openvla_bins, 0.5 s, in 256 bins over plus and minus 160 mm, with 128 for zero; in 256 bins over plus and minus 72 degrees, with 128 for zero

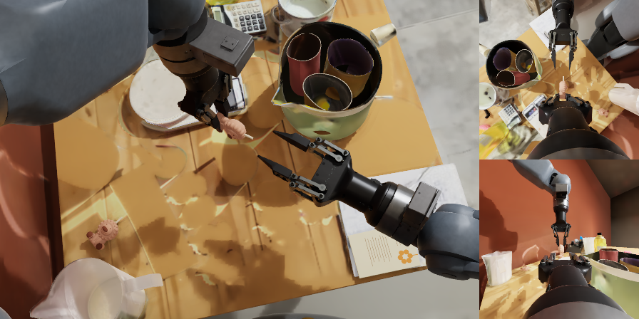R 49 -19 744, -85 -46 25, 51 -81 28, 45. L -30 -60 770, 17 41 90, -51 82 -27, 20. Camera 856, -13 -33 -94

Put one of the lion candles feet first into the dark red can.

95 112 135 127 128 129 109 128 128 128 128 128 128 20
